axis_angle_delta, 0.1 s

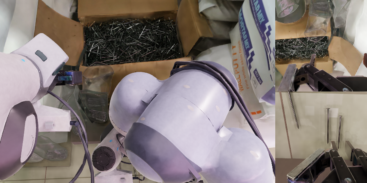R 196 67 30, 14 0 -99, -5 100 -1, 23. L 342 175 501, 46 -1 -89, 2 100 0, 88. Camera 81 -16 1030, 37 -3 -93, -4 -100 1

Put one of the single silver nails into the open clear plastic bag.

right position: 0.3 0.1 -1.1; rotation: 0.41 -0.87 -0.29 0.9; gripper: 2.3
